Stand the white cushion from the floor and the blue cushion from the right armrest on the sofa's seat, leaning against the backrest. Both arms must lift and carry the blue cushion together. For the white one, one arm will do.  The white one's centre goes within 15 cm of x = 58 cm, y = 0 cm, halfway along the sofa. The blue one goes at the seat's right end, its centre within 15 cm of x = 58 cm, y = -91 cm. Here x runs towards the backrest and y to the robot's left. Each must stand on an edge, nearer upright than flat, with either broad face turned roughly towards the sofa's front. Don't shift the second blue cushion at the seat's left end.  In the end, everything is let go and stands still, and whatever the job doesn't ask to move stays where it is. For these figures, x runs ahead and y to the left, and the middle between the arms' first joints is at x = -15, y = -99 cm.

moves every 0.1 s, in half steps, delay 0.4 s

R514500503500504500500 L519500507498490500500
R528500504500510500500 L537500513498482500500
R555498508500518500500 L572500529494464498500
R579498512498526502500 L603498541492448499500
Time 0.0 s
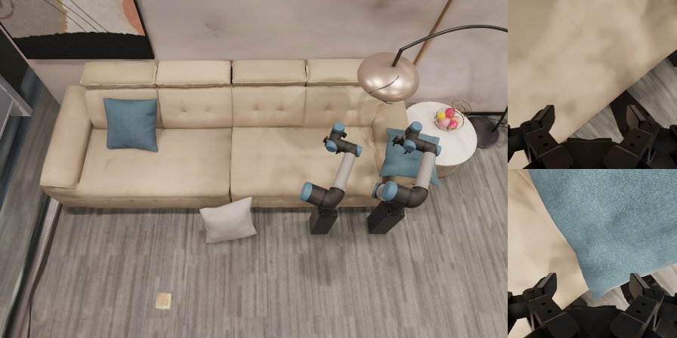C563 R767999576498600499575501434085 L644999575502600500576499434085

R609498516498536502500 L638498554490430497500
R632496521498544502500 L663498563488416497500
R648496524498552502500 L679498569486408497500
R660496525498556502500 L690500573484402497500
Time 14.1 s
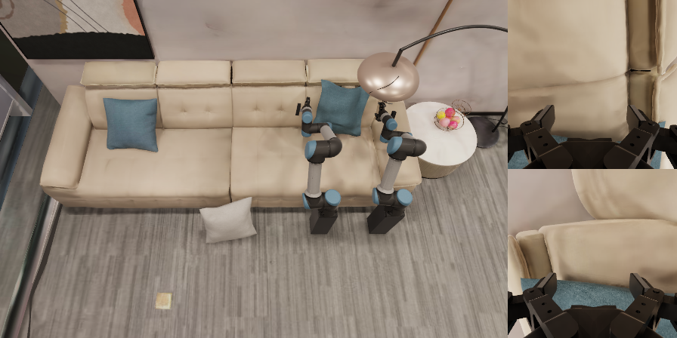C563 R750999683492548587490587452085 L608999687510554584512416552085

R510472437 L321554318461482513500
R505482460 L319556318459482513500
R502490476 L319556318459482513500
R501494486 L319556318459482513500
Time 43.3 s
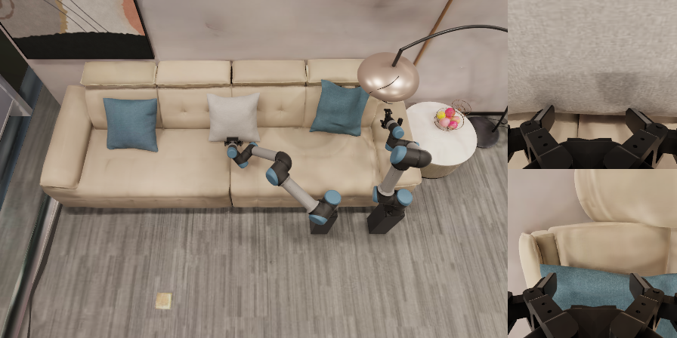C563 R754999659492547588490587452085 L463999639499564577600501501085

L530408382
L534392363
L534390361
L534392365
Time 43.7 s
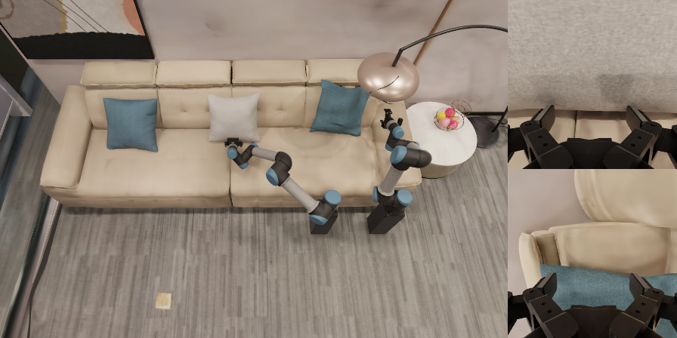C563 R754999659492547588490587452085 L464999638499564577600501500085

L530408386
L525422404
L517446433
L511464457
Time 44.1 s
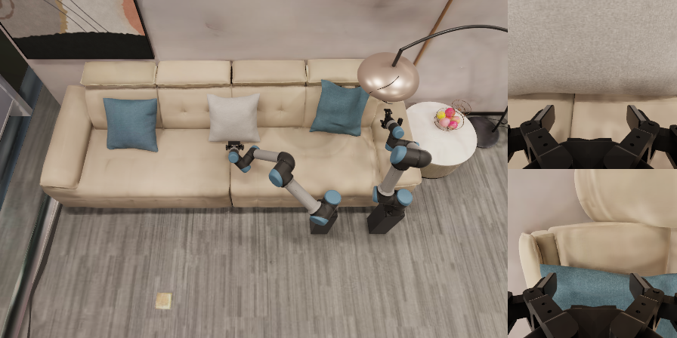C563 R754999659492547588490587452085 L468999624500564577600501500085

L506478473
L503486486
L501492492
L500496496
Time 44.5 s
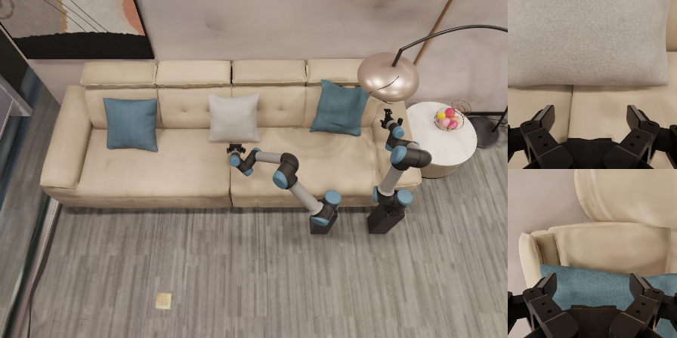C563 R754999659492547588490587452085 L471999610499564577600501500085

hold
hold
L498502504
L498502504
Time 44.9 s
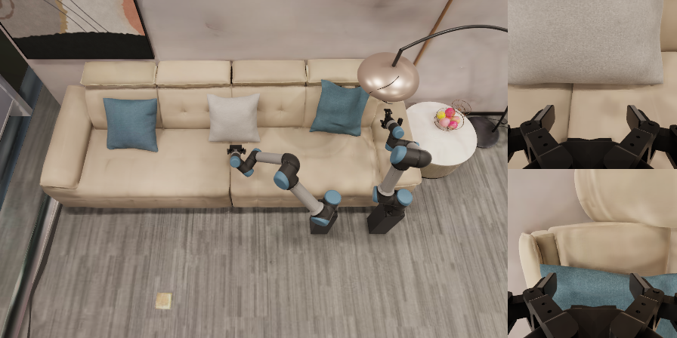C563 R754999659492547588490587452085 L472999608499563577600501500085

L498502504
L498502504
L498504504
L500504504
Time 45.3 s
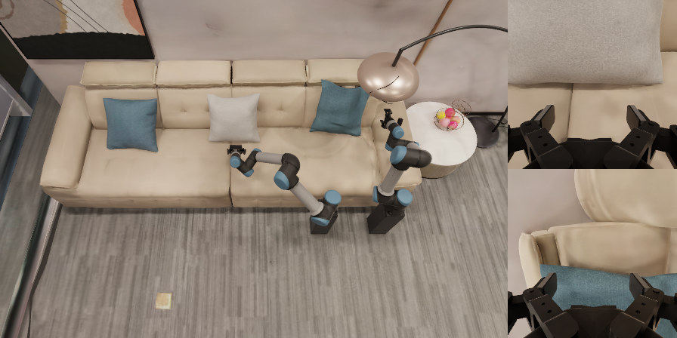C563 R754999659492547588490587452085 L472999607499563577600501500085

L500504502
L500506502
L500506502
L500506502
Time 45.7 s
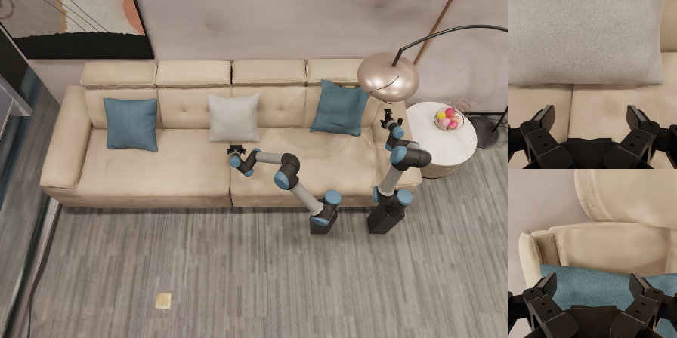C563 R754999659492547588490587452085 L472999608499563577600501500085

L502506502
L502506502
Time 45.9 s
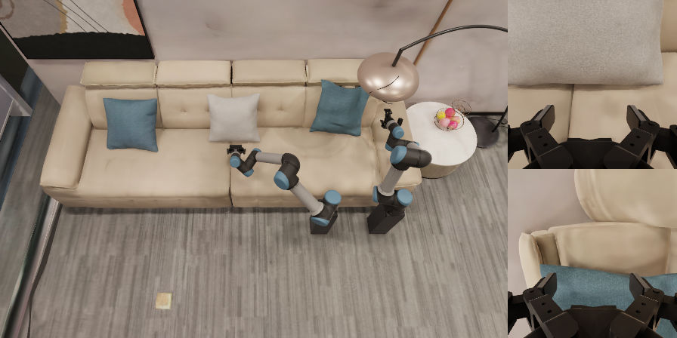C563 R754999659492547588490587452085 L472999608499563577600501500085

done
